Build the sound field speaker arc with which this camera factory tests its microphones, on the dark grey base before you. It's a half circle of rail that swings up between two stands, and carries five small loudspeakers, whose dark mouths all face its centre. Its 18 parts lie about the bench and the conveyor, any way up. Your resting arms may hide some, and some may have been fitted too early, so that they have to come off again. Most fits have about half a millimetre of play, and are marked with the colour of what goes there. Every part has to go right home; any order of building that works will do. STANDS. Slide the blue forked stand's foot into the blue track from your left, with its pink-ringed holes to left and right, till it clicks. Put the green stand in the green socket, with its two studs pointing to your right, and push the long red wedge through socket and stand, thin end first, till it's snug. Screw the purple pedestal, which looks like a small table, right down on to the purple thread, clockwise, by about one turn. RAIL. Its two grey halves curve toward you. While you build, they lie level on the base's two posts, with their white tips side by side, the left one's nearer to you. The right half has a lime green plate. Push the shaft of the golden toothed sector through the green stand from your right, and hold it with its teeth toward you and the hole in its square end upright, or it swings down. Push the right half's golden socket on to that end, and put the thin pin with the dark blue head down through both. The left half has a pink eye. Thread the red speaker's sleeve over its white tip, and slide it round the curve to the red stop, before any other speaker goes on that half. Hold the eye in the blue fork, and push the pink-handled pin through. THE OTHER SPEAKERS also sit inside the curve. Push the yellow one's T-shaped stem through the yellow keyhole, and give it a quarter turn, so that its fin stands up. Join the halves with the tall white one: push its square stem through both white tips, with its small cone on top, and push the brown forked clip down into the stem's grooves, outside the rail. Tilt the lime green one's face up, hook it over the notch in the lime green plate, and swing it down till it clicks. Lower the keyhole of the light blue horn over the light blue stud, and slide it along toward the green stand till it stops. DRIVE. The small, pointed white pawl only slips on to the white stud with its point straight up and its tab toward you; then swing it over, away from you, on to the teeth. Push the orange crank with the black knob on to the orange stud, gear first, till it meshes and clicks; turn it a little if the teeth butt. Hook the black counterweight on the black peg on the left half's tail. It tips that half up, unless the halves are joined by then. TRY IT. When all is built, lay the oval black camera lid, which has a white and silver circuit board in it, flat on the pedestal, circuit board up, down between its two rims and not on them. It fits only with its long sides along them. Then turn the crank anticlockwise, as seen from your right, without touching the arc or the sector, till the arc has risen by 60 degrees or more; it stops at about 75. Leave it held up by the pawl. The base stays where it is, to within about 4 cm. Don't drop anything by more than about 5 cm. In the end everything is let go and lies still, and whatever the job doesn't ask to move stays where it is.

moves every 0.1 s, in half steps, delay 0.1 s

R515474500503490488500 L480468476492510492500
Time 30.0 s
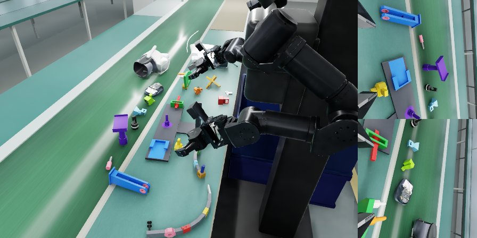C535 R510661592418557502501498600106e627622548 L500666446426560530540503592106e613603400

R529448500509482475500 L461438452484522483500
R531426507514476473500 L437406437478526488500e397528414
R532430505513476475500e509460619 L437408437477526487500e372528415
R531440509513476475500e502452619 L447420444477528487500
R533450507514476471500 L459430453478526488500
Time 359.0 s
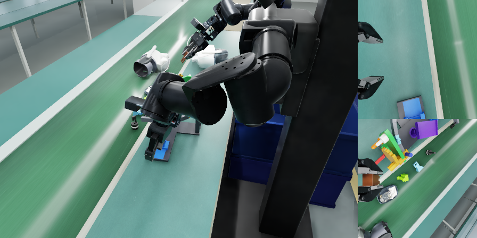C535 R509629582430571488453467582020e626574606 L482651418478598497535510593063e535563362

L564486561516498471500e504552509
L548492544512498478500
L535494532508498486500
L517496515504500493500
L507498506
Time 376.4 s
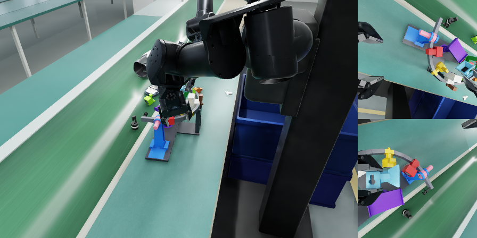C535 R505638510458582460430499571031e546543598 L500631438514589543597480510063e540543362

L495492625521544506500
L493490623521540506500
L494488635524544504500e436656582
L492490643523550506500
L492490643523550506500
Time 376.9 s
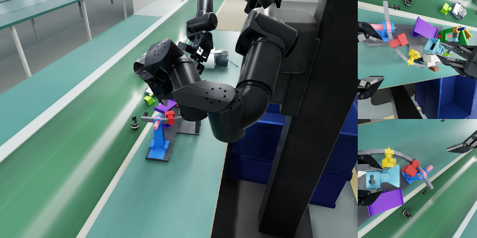C535 R505638510458582460430499571031e546543598 L498630467529583548594487468063e526582372

L489492636521548506500
L489498607517542507500
L492504583513536506500
L494510552510526503500
L496510536508520502500
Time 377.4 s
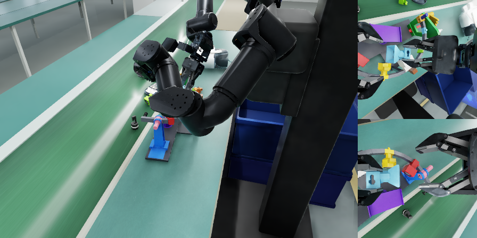C535 R505638510458582460430499571031e546543598 L497629494543577547575499434063e512595393

L495508517504510501500
L498502508
hold
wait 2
L509516513
L519532522
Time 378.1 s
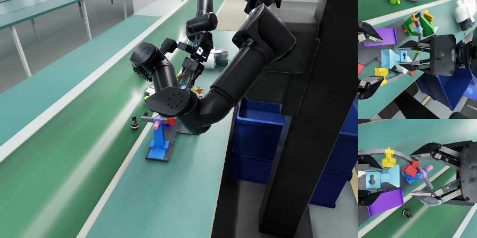C535 R505638510458582460430499571031e546543598 L496631497545577546571501429063e510597397

L525538523
L522536518
L515526514
L512518510
L505508505
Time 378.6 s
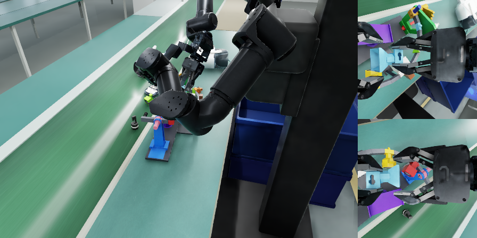C535 R505638510458582460430499571031e546543598 L500638502545577546570501429063e511600399

L501504502
hold
hold
L500502500499498502469
L500502500499498502469
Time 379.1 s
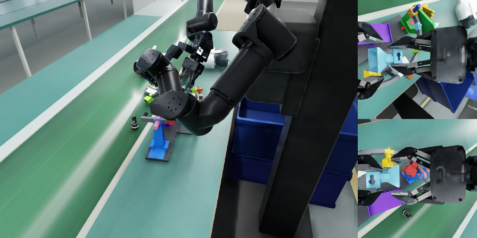C535 R505638510458582460430499571031e546543598 L501639502545577546571501429059e512601400

L504500499500500500478
L500500500500500500490
L500500500500500500489
L500500500500500500489
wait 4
R500500500500500500514
R500500500500500500513
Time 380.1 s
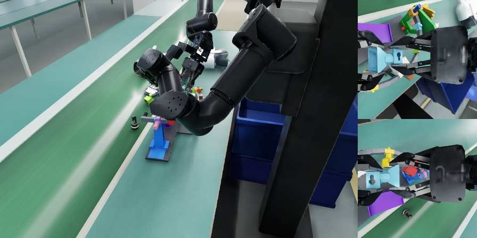C535 R505638510458582460430499571031e546543598 L501639502545577546571501429044e512601400

R500500500500500500510
hold
hold
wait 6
R509480511
R521460520
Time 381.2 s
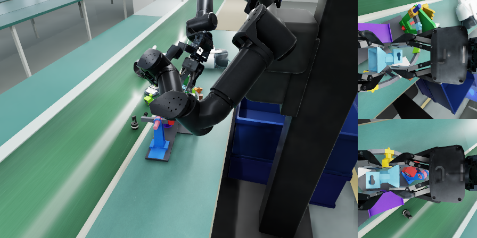C535 R506638510458582460430499571042e547542599 L501639502545577546571501429044e512601400

R524452534
R526456542500502500500
R533474577500508500500
R539488608499512502500
R542498617499514502500
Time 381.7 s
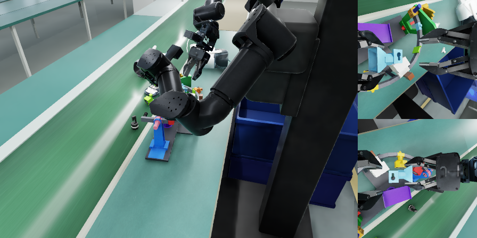C535 R514630523458582461431499572042e566540608 L501639502545577546571501429044e512601400

R539496608498514501500
R534494594497516503500
R526492586496516505500
R522490577494514507500
R519488574493516509500
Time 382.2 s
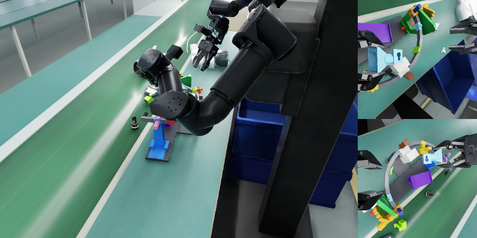C535 R524630548455582465437498578042e609561614 L501639502545577546571501429044e512601400

R524492577493518509500
R533500582494518507500
R539506577495518505500
R538506573495518505500
R532508559497514503500
